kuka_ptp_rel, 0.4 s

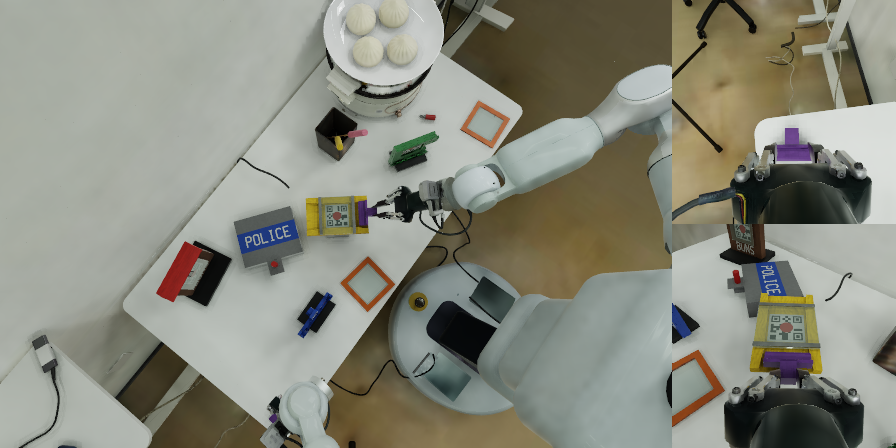R joints -10 36 -57 110 74 -26 22, 481 -71 108, 54 44 -72, 63 -78 0, 21. L joints 23 -18 38 -100 -143 -30 -74, 365 503 60, 5 43 -90, 99 -14 -1, 41. Camera 434 161 1176, 10 -13 -99, -80 -60 0

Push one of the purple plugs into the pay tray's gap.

R: PTP_REL {A1 2.64, A2 1.20, A3 -3.51, A4 -1.33, A5 1.23, A6 1.83, A7 0.42}
R: GRIP(0.0)
L: GRIP(42.4)
